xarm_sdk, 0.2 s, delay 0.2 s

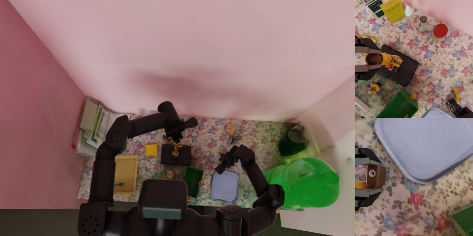R 362 -346 16, -4 4 -100, 65 76 0, 44. L 440 -21 232, 1 -6 -100, -89 -46 2, 22. Camera 65 -43 1399, 40 2 -92, 6 -100 1
right.set_servo_cartesian([361.5, -345.8, 16.3, 180.0, -3.4, 139.5])
right.set_gripper_position(347)
left.set_servo_cartesian([440.2, -20.7, 231.9, 179.0, -3.4, -62.5])
left.set_gripper_position(174)

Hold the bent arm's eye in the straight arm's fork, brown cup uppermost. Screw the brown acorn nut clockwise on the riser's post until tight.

right.set_servo_cartesian([361.8, -345.8, 16.5, 180.0, -3.3, 139.5])
right.set_gripper_position(0)
left.set_servo_cartesian([439.1, -20.5, 231.8, 179.3, -3.5, -73.7])
left.set_gripper_position(0)
